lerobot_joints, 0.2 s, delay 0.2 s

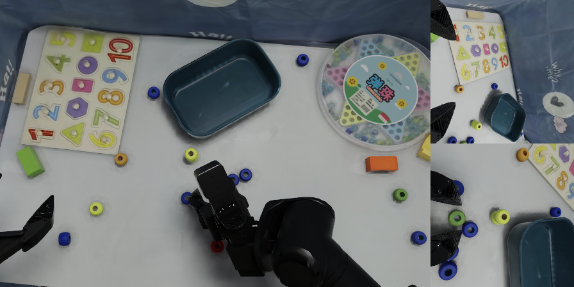R joints -9 -21 47 -120 -60 63 -51, 315 43 28, 47 30 -83, 54 -84 0, 40. L joints 57 8 49 -161 27 48 -33, 267 333 222, 78 -22 -59, -28 -96 -2, 92. Camera 193 16 878, 25 2 -97, 10 -100 0
{"right_j1.pos": -9.1, "right_j2.pos": -20.5, "right_j3.pos": 47.5, "right_j4.pos": -120.0, "right_j5.pos": -59.6, "right_j6.pos": 63.1, "right_j7.pos": -50.5, "right_grip.pos": 43, "left_j1.pos": 57.3, "left_j2.pos": 7.7, "left_j3.pos": 48.6, "left_j4.pos": -161.4, "left_j5.pos": 27.0, "left_j6.pos": 48.3, "left_j7.pos": -32.7, "left_grip.pos": 100}

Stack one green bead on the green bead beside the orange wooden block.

{"right_j1.pos": -9.2, "right_j2.pos": -21.1, "right_j3.pos": 48.9, "right_j4.pos": -118.3, "right_j5.pos": -57.6, "right_j6.pos": 61.0, "right_j7.pos": -48.5, "right_grip.pos": 19, "left_j1.pos": 57.3, "left_j2.pos": 7.7, "left_j3.pos": 48.6, "left_j4.pos": -161.4, "left_j5.pos": 27.0, "left_j6.pos": 48.3, "left_j7.pos": -32.7, "left_grip.pos": 100}
